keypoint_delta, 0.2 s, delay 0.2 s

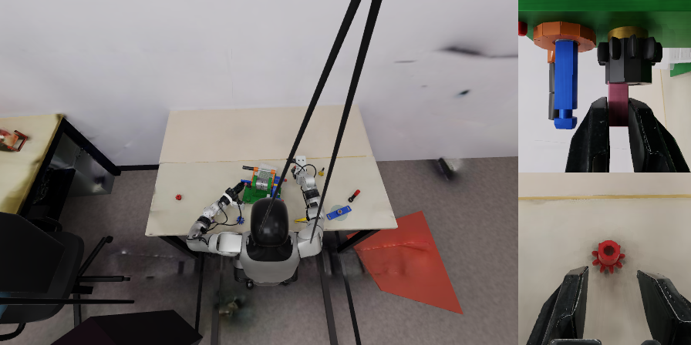R 189 1066 618, -3 70 71, 100 0 4, 33. L -90 1018 508, 68 0 73, 0 100 0, 11. Camera 1119, -1 87 49, 100 1 0

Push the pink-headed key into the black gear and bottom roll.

R500500500505500500496500500 L502500500499513501500487501
